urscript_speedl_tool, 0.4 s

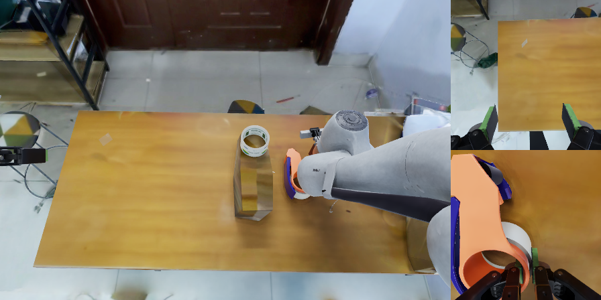R 279 911 373, 0 100 -1, 98 1 19, 14. L -411 556 286, 1 87 49, 100 -1 -2, 88. Camera 954, 0 88 47, 100 0 0

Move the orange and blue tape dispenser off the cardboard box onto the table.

speedl(in_tool([0.000, 0.000, 0.026, 0.00, 0.00, 0.00]), a=5) # right
rq_move(254) # right
speedl(in_tool([0.000, 0.000, 0.000, 0.00, 0.00, 0.00]), a=5) # left
rq_move(0) # left
